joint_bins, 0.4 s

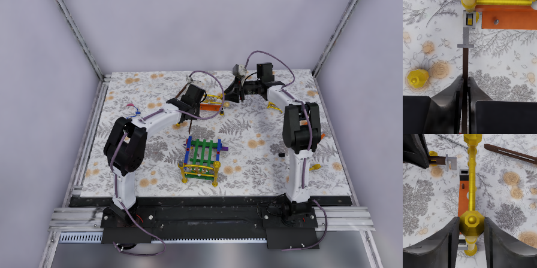R joints 8 128 99 -12 -69 -40, 495 -76 143, 12 97 -22, 99 -13 1, 25. L joints -35 113 85 -22 -19 -21, 434 66 90, 68 -7 -73, -12 -99 -2, 5. Camera -180 10 949, 51 2 -86, 0 -100 -2

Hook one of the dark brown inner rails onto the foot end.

128 128 128 128 128 128 0 128 128 127 129 129 129 0
